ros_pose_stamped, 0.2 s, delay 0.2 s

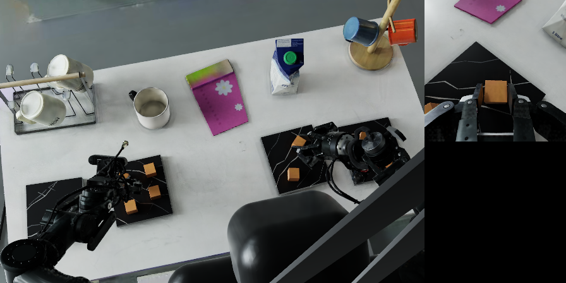R 444 -228 38, 46 48 -75, 73 -69 0, 36. L 424 261 37, 47 -14 -87, -28 -96 0, 36. Camera -71 105 1452, 37 -6 -93, -17 -98 0
right_pose: {position: {x: 0.4439, y: -0.2284, z: 0.0377}, orientation: {x: -0.859, y: -0.370, z: -0.326, w: 0.140}}
right_gripper: {position: 0.0363}
left_pose: {position: {x: 0.4245, y: 0.2613, z: 0.0371}, orientation: {x: 0.957, y: -0.139, z: 0.253, w: 0.037}}
left_gripper: {position: 0.0356}

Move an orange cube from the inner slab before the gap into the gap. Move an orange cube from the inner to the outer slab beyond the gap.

right_pose: {position: {x: 0.4456, y: -0.2262, z: 0.0432}, orientation: {x: -0.858, y: -0.369, z: -0.328, w: 0.140}}
right_gripper: {position: 0.0138}
left_pose: {position: {x: 0.4260, y: 0.2596, z: 0.0429}, orientation: {x: 0.956, y: -0.138, z: 0.254, w: 0.038}}
left_gripper: {position: 0.0144}
